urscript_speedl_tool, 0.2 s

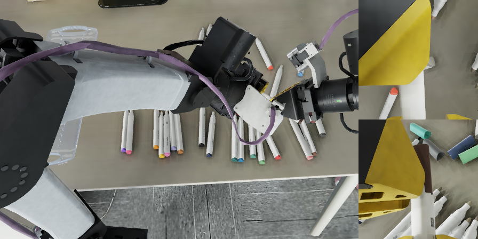R 170 501 346, -74 59 33, 62 41 67, 11. L 130 500 363, 63 70 35, -50 70 -51, 22. Camera 606, -4 85 53, 100 4 0

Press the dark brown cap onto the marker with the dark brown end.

speedl(in_tool([0.004, 0.001, 0.004, -0.02, 0.02, 0.00]), a=5) # right
rq_move(255) # right
speedl(in_tool([-0.083, 0.008, -0.075, -0.14, -0.32, -0.35]), a=5) # left
rq_move(192) # left
